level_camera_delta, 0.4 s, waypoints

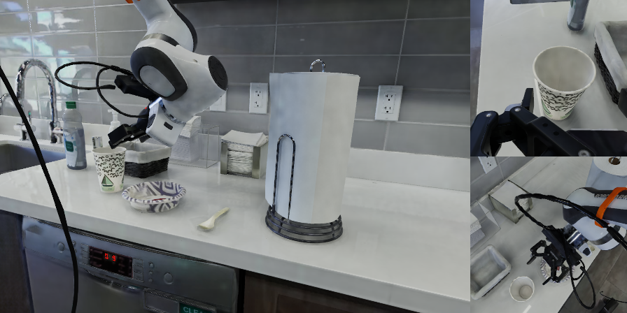R -280 147 730, -73 51 46, 52 -3 86, 88. Camera 290, 1 23 97, 100 -3 0

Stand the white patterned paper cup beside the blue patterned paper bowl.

R501501495495500500499
